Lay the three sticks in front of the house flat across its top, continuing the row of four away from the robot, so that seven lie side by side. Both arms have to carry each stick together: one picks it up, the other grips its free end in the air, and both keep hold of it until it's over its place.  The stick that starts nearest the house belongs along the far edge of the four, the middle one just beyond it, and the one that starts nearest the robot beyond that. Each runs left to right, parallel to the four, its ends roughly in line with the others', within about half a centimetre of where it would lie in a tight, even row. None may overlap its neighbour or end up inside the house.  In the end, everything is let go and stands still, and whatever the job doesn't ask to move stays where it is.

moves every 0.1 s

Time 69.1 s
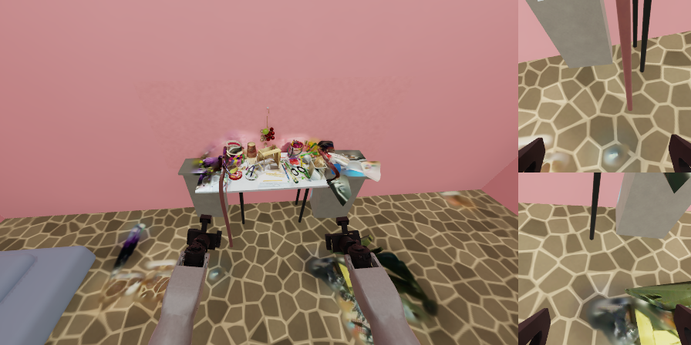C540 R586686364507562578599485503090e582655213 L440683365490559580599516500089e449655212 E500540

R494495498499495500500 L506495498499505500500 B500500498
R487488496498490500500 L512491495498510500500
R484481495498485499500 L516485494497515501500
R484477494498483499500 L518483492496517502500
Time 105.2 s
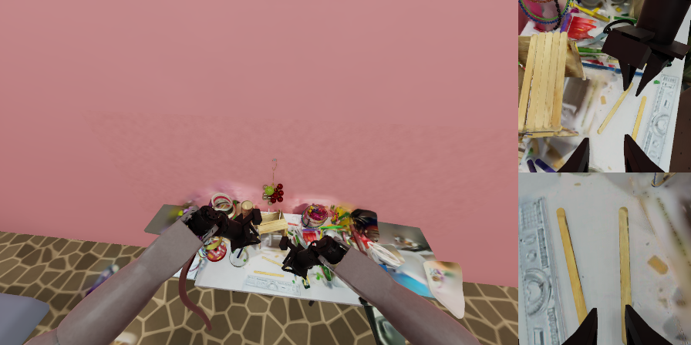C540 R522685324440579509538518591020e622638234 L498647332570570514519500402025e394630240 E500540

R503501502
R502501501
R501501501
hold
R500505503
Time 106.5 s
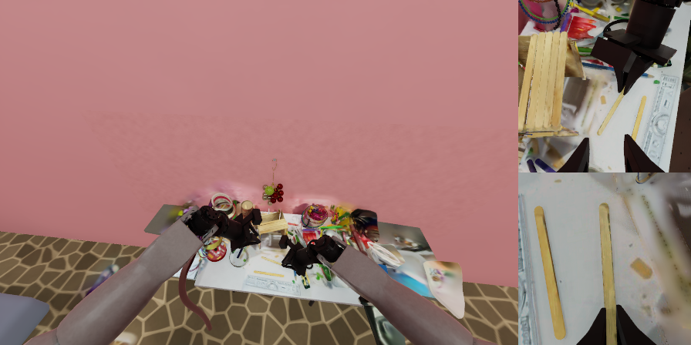C540 R522688327440579511538517591008e621638236 L498647332570570514519500402025e394629240 E500540

R501502499
R501502498
R500502498
R500498499
R500494500
R500491499
R501490499
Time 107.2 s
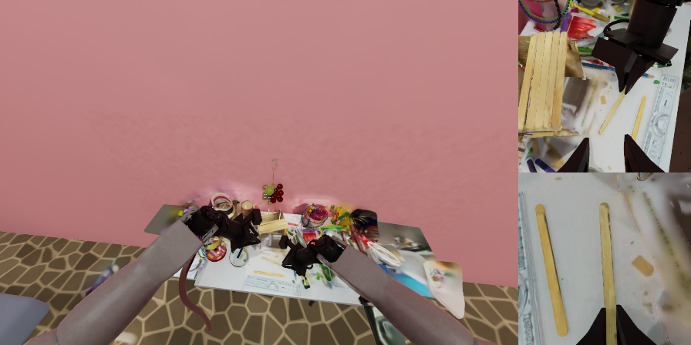C540 R522688327441580510539517591008e621638237 L498647332570570514519500402025e394629240 E500540

R500493499
R500496500
R500497500
R500497500
R499497500
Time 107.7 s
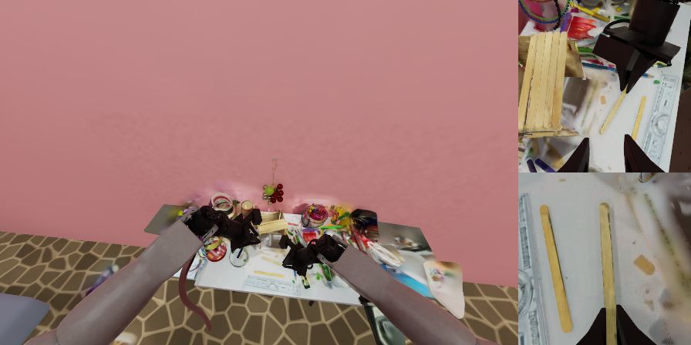C540 R522687326441580510538517591008e622637236 L498647332570570514519500402025e394629240 E500540

hold
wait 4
R500490500499496500500 L501500500
R500481499499492500500 L503501501
R502468506502489500500 L504501501
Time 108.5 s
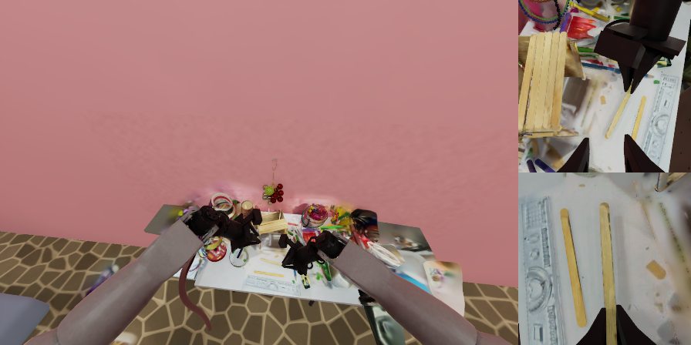C540 R521682325440580503531520593008e624635241 L498647332570571514519500402025e394629240 E500540

R503462508502487500500 L505502501
R503469509502490499500 L504502501
R503470513503489499500 L505502501
R502469512502485500500 L505502503
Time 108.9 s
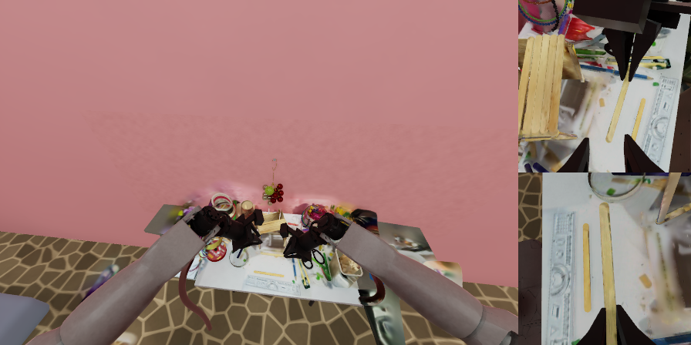C540 R521669326440579493513519597008e628627251 L500648332570570513519500402025e395630241 E500540

R502476509501488500500e507478528 L504502503
R505475519503490499500e504477529 L504502502
R506476519502489499500 L503502502
R503478517501489500500 L504503502e499498504
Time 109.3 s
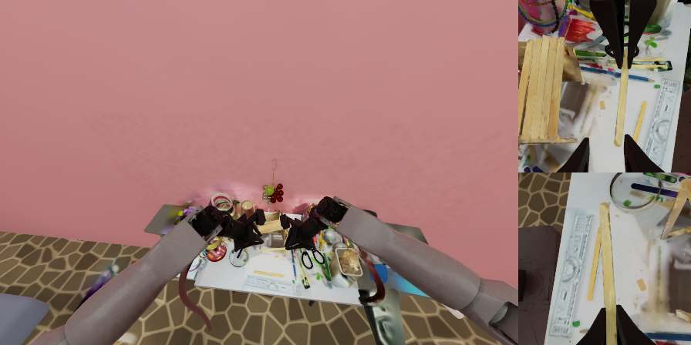C540 R523659331442580483497519598008e629619261 L501648332570570514519500402025e396630241 E500540

R501487513502494500500 L503502502e498497504
R499491509501495500500
R500492506500494500500 L499500502
R500493506501494499500 L500500501
